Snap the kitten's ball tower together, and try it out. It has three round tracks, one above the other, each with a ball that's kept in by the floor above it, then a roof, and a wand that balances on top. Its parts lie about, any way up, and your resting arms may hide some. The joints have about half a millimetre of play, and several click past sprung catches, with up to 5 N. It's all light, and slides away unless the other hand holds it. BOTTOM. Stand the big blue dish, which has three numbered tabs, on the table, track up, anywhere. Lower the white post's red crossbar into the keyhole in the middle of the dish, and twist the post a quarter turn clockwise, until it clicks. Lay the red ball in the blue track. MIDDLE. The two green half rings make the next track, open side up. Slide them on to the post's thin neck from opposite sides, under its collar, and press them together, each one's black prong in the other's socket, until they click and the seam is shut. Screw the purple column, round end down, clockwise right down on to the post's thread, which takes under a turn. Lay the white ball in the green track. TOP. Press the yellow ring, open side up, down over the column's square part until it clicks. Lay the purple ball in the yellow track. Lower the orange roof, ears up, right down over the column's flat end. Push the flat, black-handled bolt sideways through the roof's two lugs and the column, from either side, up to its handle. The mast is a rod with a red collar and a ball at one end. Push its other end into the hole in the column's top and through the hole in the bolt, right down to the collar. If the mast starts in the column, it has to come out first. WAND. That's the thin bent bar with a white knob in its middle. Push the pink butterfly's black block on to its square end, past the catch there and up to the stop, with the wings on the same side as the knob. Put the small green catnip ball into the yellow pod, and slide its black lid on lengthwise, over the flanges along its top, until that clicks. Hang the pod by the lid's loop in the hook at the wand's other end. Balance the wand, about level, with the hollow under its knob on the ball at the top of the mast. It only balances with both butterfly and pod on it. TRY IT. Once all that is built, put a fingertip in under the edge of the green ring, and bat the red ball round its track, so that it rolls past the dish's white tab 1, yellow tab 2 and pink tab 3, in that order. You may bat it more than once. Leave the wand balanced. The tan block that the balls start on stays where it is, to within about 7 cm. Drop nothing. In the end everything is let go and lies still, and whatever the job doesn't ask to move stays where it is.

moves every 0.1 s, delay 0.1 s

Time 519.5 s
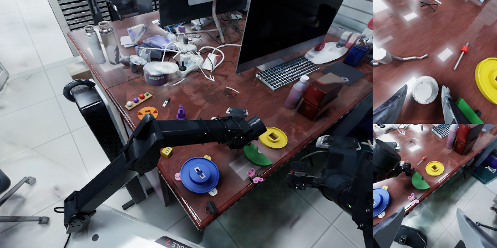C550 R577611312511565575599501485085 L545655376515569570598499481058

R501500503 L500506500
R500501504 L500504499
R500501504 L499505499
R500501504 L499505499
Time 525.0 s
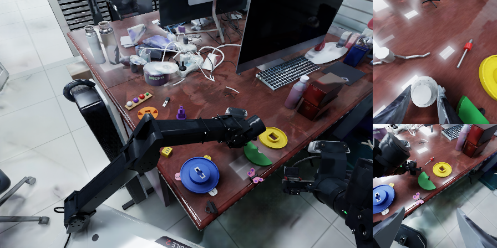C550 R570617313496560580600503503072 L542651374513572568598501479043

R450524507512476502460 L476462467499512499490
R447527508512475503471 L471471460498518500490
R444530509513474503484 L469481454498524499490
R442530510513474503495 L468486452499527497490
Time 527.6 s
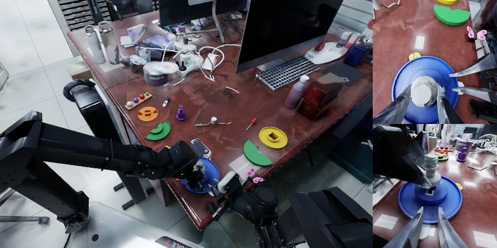C550 R520657324433527569571497570025 L509652334557572539558498418043

R502512496493502499500 L502498500
R502513495493501499500 L501499500
R502513496493501499500
R503512496494502499500
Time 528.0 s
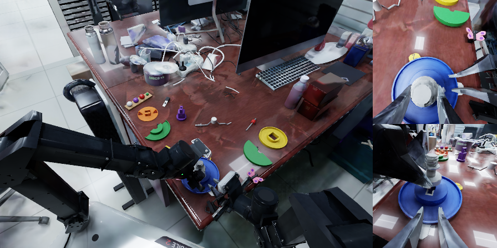C550 R520657324433528569571497570025 L510651334558572539558498418043

R503513495494502499500
R503512496494502499500
R502512496493502499500
R503513496493502499500
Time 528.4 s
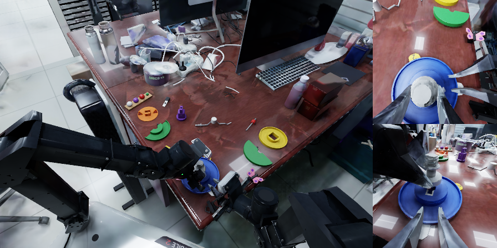C550 R520657324433528569571497570025 L510651334558572539558498418043

R502513495493502499500 L502499499502500501490
R502512495494502499500 L503500498504501502490
R502512495494501499500 L502500499503501502490
R503512496493501499500
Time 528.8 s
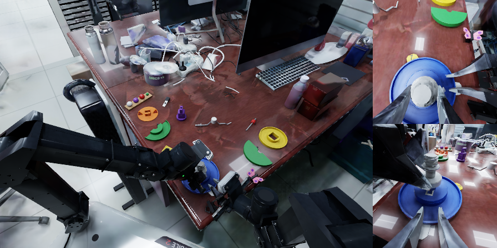C550 R520657324434528570572497570025 L510651332558572539556500417043

R503512496493501499500
R503513496494502499500 L499501502
R503513496494502499500 L499501502
R502512496494502499500
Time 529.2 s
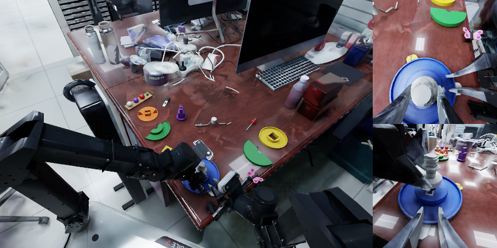C550 R520657324433527569571497570025 L511651333558571540556501417043

R502512495493502499500
R502513495493502499500
R502513495493502499500
R502512496494502499500 L499501502
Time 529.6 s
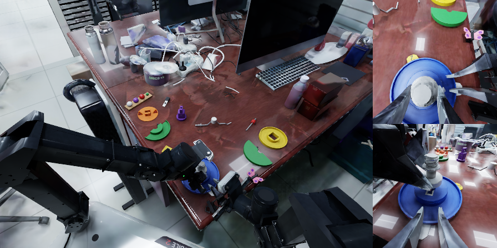C550 R520657324433528569571497570025 L511651333557572540556501417043

R502512495493501499500
R502512495493501499500
R503513496493502499500
R503513496494502499500
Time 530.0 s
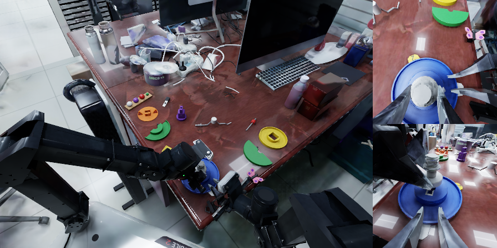C550 R520657324433528569571497570025 L510651333557572540556501417043

R503512496494502499500
R503512496494502499500
R503513496494502499500
R503513496494502499500
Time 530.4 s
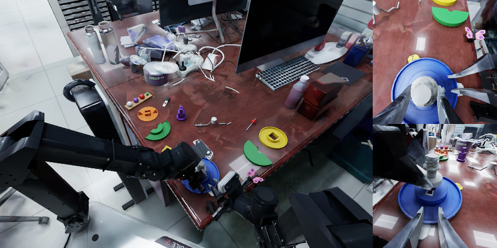C550 R520657324433528569571497570025 L510651333557572540556501417043

R503512496493502499500
R503512496493502499500
R503513495493502499500
R503513496493502499500
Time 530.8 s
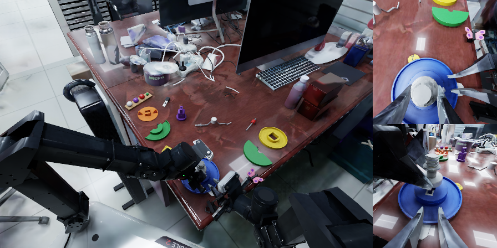C550 R520657324433528569571497570025 L510651333557572540556501417043

R503512496494502499500
R503513496494502499500 L500500499500499499490
R503512496494502499500
R503512496493502499500 L501503500
R502513496493501499500 L500506500
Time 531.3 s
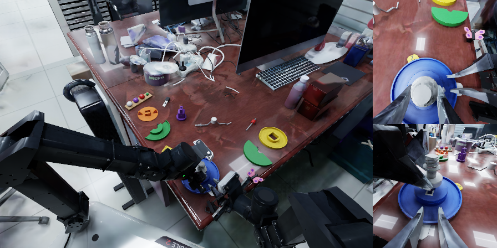C550 R520657324433528569571497570025 L511651333557571540556501417043

R503513495493502499500 L500506500
R503512495494502499500 L500506500
R503513496494502499500 L500507501
R502512496494501499500 L499507500
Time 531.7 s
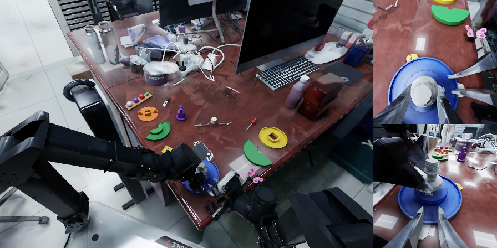C550 R521657324434527569572497570025 L511653333558571540556501417043

R502512496493501499500 L499508500
R502513495493501499500 L499511500
R501513494493501499500 L498511499
R501513494493501499500 L497511498
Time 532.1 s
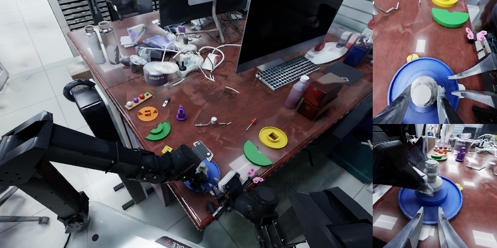C550 R521657325434527570572496569025 L512653334559569542557501418043

R500513493493500499500 L500500500500500500490
R500513493493500500500
R500513493493500500500
R500513493493500500500 L499502500
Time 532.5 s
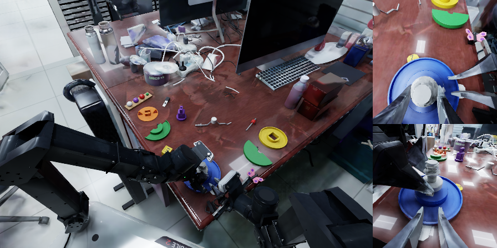C550 R521657325435527571573496569025 L512653334559569542557501418043

R499513493493500500500 L497504498498501502490
R499513493493500500500 L494506497496503504490
R500512493493500499500 L494507496495503504490
R500512493493500499500 L494506496497504504490
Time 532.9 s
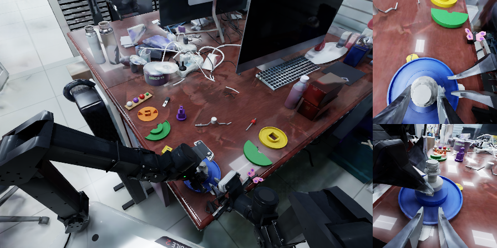C550 R521657325435527571573496569025 L512653334560570539556499417043

R500513493493500499500 L494506497498504503490
R500513493493500499500 L494506497499504503490
R500512493493500499500 L494506497499505503490
R500513493493500500500 L494506497499505503490
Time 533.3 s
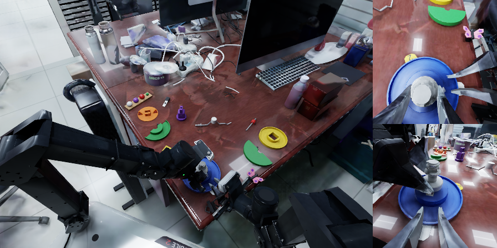C550 R521657324434528570572497569025 L512654334561571536552499414043

R500513494494500500500 L495505497499505502490
R500512494494500499500 L500500500500500500490
R501512494493501499500 L500500500500500500490
R501513494493501499500
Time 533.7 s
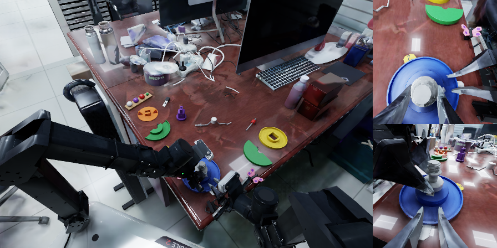C550 R521657324434528570572497569025 L512654334562571534550499413043

R501513494493501499500
R501512494493501499500
R501513494493501499500 L498503499500499501490
R501513494493501499500 L496505498500498501490
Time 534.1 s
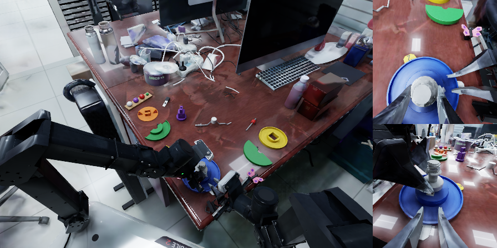C550 R521657324434528570572497569025 L512654334562571534550499413043

R501512494494501499500 L495507497500497501490
R501513494494501499500 L496510497500498502490
R501512494494501500500 L496512497499499503490
R502512495493501499500 L497510498
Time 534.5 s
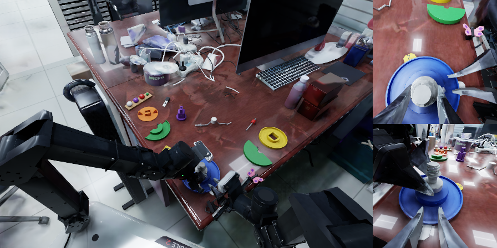C550 R521657324434527570572496569025 L511655334560571536551500414043

R502512495493501499500 L497506498
R502513494493501499500 L497506498
R502513494494501499500 L497506498
R502513495494501499500 L497506498
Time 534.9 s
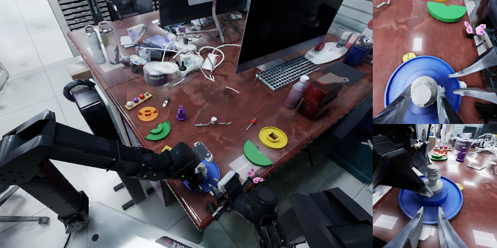C550 R521657324434528570572497569025 L511655334560571536552500414043

R502513495494501499500 L497505498
R502513495493501499500 L497505498
R502513495493501499500 L497505498
R502513494493501499500 L497505498
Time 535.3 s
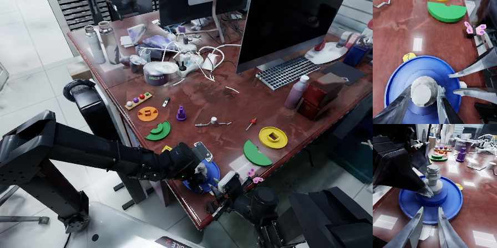C550 R521657324434527570572497570025 L511655334560571536552500415043

R502513495493501499500 L497505498
R502513495493501499500 L497505498
R502513495493501499500 L497505498
R502513495493501499500 L497505498
R502513494493501499500 L497504499
R502513494493501499500 L500500500500500500490
R502513495493501499500
R502513495493501499500
R502513494493501499500
R502513494493501499500 L500500500500507500490
R502513495493501499500 L500501500500514500490
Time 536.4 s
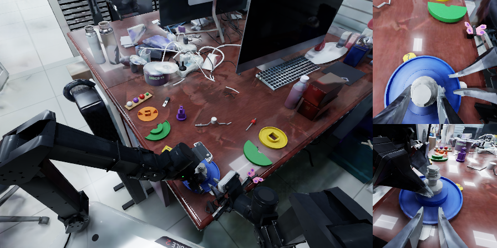C550 R521657324434527570572497570025 L511656334561571536551500414043

R502513495493501499500 L501501497500519500490
R502513494493501499500 L501501497501521501490
R502513494493501499500 L500501497501521501490
R502513494493501499500 L500501497501521501490
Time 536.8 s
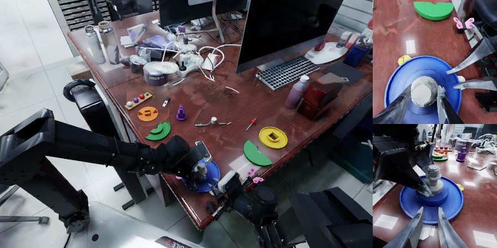C550 R521657324434528570572497570025 L511656334568570521530499405043

R502513494493501499500 L499501498501520501490
R502513494493501499500 L499501498501520501490
R502513494494501499500 L499501498501520501490
R502513495494501499500 L499501497501520501490
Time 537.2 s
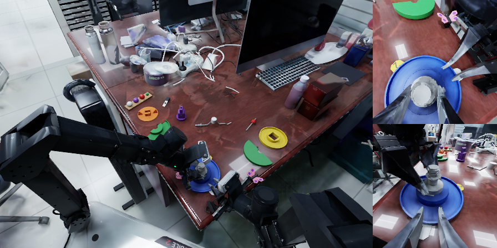C550 R521657324434528569572497570025 L512656334571570504507499400043

R502512495494501499500 L499501498501520501490
R502512495494501499500 L499501497501521501490
R502513495494501499500 L499501497501521501490
R502513495494501499500 L499501498501520501490
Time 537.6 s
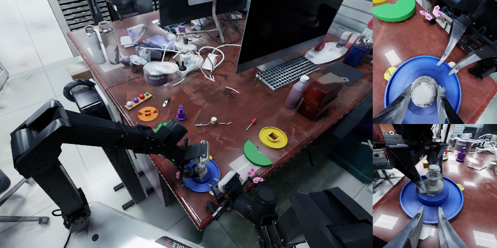C550 R521657324434527570572497570025 L512655334570571487483499402043

R502512495494501499500 L499502497501520501490
R502512495493501499500 L498502497502520500490
R502513495493501499500 L498502497502520500490
R502512495494501499500 L498502497501520501490
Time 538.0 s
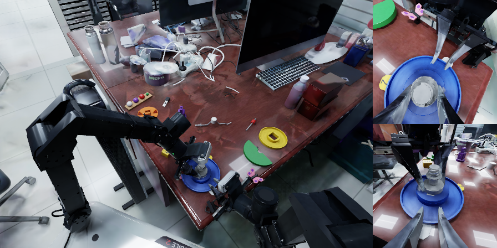C550 R521657324434528569572497570025 L512655334565571472460500408043

R502512495494501499500 L498502497501520501490
R502512495494501499500 L498502497502520501490
R502512495494501499500 L498502497502514500490
R502512495494501499500 L498502497501507500490
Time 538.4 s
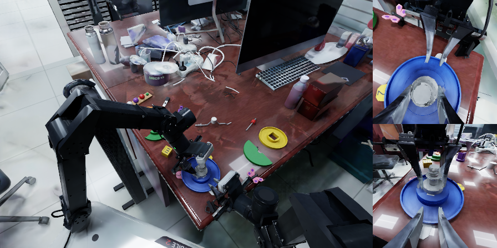C550 R521657324434528569572497570025 L512655334557571459441500419043

R502512495494501499500 L498502498
R501512495494501499500 L498502498
R502512495494501499500 L498502498
R502512495494501499500 L498502498
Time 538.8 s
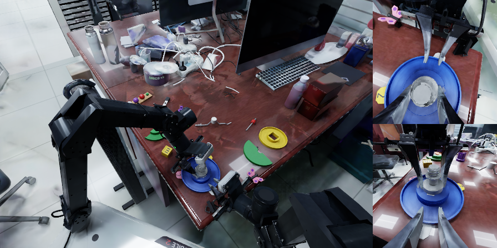C550 R521657324434528569572497570025 L512655334557571458440501420043

R502512495494501499500 L498502498
R502512495494501499500 L498502498
R501512495494501499500 L499501499500504501490
R502512495494501499500 L499500500500508500490
R502512495494501499500 L499500500501510500490
R502512495494501499500 L499500500501511500490
R501512495494501499500 L499501499501511500490
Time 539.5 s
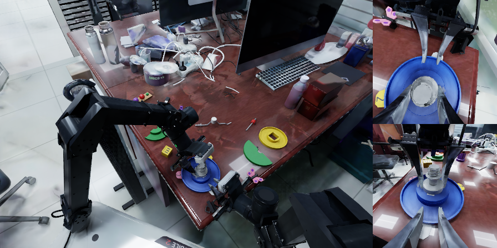C550 R521657324434528569572497570025 L512655334552571452433500426043

R502512495494501499500 L499501499501511500490
R502512495494501499500 L499500499502512500490
R502512495494501499500 L499500499502512500490
R502512495494501499500 L499501499502512500490
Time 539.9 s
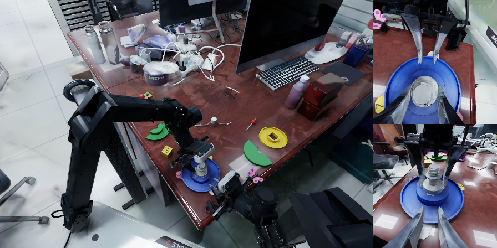C550 R521657324434528569572497570025 L512655333546570446424500436043

R502512495494501499500 L499501500501512500490
R502512495494501499500 L499501499502512500490
R502512495494501499500 L499501499502512499490
R502512495494501499500 L499501500502512499490
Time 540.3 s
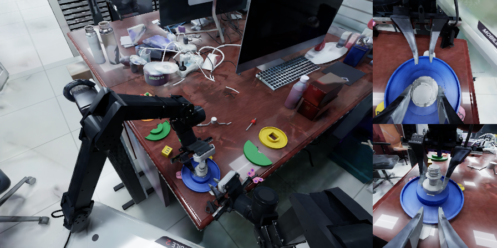C550 R521657324434528569572497570025 L512655333538570440416500446043

R502512495494501499500 L499500500502512500490
R502512495494501499500 L499500499502512500490
R502512495494501499500 L499500499502512500490
R502512495494502499500 L499501498501509499490
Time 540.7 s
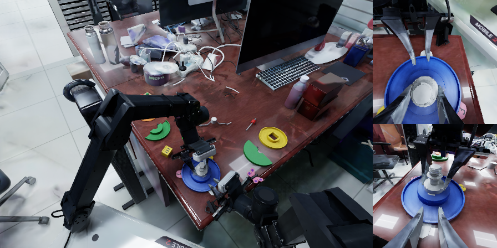C550 R521657324433528569571497570025 L512655334530571436410500457043

R502511496495502499500 L498501498501505499490
R502511497495502499500 L500500500500500500490
R502511497494501499500
R502511497494501499500
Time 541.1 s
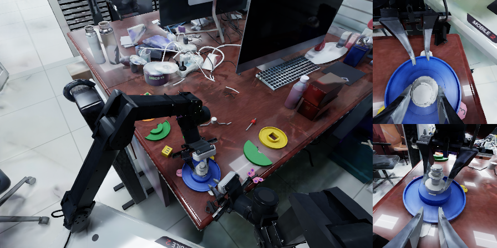C550 R520657324433527569571497570025 L512655334530570435409500458043

R502511497494502499500
R502511497495502499500
R502511497495502499500
R502511497494502499500 L500498500
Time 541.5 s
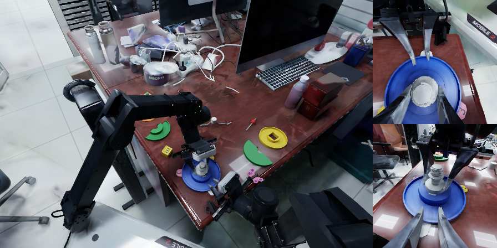C550 R520657324433527569571497570025 L512655334530570435409500458043

R502511497494502499500 L500496501
R502511497494502499500 L500497501500501500516
R502511497494502499500 L500497501500500500516
R502511497494502499500 L500497501501500499514
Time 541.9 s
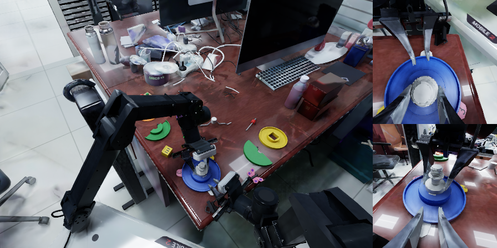C550 R520657324433528569571497570025 L512655334529570435409499459056

R502511497495502499500 L501497501
R502511497495502499500 L501497501
R502511497494502499500 L501497501
R502511497494501499500 L501497501
